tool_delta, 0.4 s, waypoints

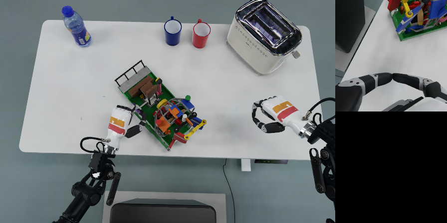R 271 799 218, -55 84 0, -35 -23 91, 0, tips -8 122 200, -8 146 202, -16 119 145, -37 123 145, -55 128 144. L -89 900 263, 80 43 43, -14 -56 82, 13, tips -17 127 183, -10 169 182, 1 134 131, 21 141 129, 39 150 128. Camera 1023, 0 96 29, 100 0 0

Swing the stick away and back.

R500500500t500500500i500500500m500500500 L504513494503494487487t500500500
